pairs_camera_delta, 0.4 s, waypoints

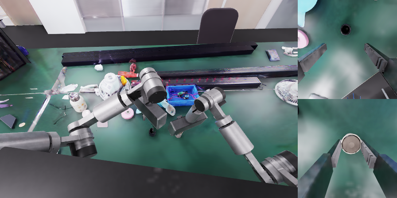R 161 175 744, -5 51 86, 92 -31 23, 31. L 1 119 669, 1 62 79, 62 61 -49, 69. Base. Head 8 52. Camera 740, 0 -62 -79

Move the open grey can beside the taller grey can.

R: position x=+3 y=-15 z=-16 rotation rx=+0.2 ry=-0.1 rz=-0.2 grip=-10 | L: rotation rx=+0.1 ry=+0.1 rz=+0.0 grip=+1 | base forward=+0 left=+0 turn_left=+0.0 | head pan=+0.0 tilt=-0.1
